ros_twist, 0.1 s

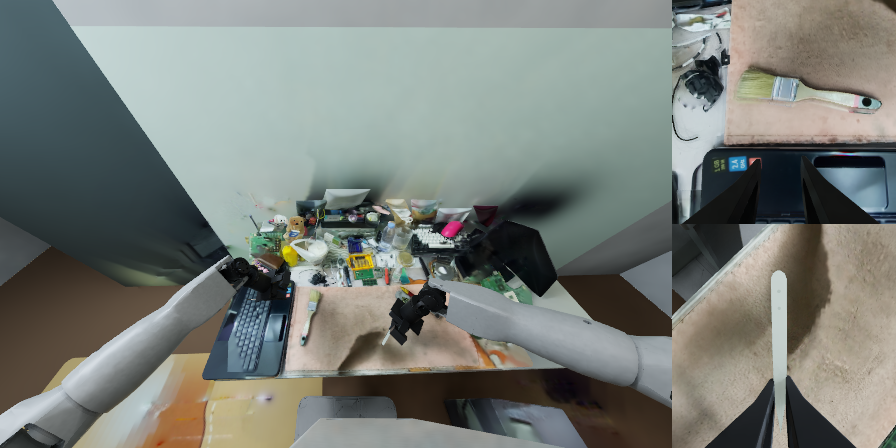R 348 -139 85, -18 38 -91, 68 71 17, 8. L 447 247 124, 1 -54 -84, -100 0 -1, 29. Base. Camera 157 59 801, 69 0 -72, 0 -100 0

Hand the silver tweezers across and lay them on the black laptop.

right_twist: {linear: {x: 0.027, y: 0.051, z: 0.027}, angular: {x: 0.54, y: 0.34, z: -0.32}}
right_gripper: {position: 0.000}
left_twist: {linear: {x: -0.024, y: -0.120, z: 0.016}, angular: {x: -0.55, y: -0.01, z: 0.03}}
left_gripper: {position: 0.030}
cmd_vel: {linear: {x: 0.000, y: 0.000}, angular: {z: 0.00}}
